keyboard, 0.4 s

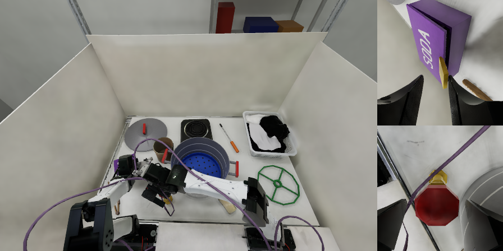R -131 719 227, -45 87 19, 39 0 92, 86. L -380 800 384, -30 69 66, 27 72 -64, 34. Camera 873, -2 76 65, 100 2 0

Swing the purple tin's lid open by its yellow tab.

L> a11 r44 w24 k2 l1 x1
